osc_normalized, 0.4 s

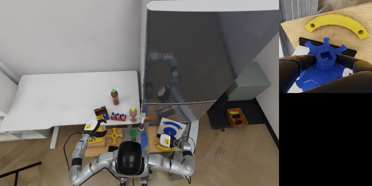R 212 -278 16, 26 -20 -95, 12 98 -17, 35, tips -19 96 190, -19 145 197, -18 100 111, -38 101 108, -57 105 101. L 261 217 145, 28 -70 -66, 96 13 27, 53, tips 10 88 195, 11 156 199, 12 102 112, 31 108 109, 50 113 101. Camera -126 -32 1278, 53 0 -85, 4 -100 2

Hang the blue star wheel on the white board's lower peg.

[0.000, -0.003, 0.004, -0.002, 0.004, 0.007, 1.00, 0.000, 0.000, 0.000, 0.000, 0.000, 0.000, 0.000, 0.000, 0.000, 0.000, 0.000, 0.000, 0.000, 0.000, 0.000, 0.000, 0.000, 0.000, 0.000, 0.000, 0.000, -0.16, 0.000, 0.000, 0.000, 0.000, 0.000, 0.000, 0.000, 0.000, 0.000, 0.000, 0.000, 0.000, 0.000, 0.000, 0.000]
